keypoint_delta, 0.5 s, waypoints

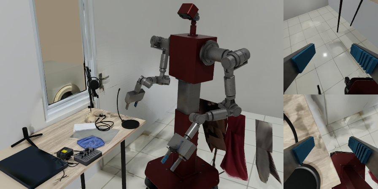R -85 777 1845, -27 89 38, 80 -2 60, 74. L 140 804 1116, -60 70 -39, -51 4 86, 74. Base. Camera 855, 0 34 94, 100 0 0

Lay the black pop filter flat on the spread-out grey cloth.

R500500500500500501500500501 L500500500 B515520520
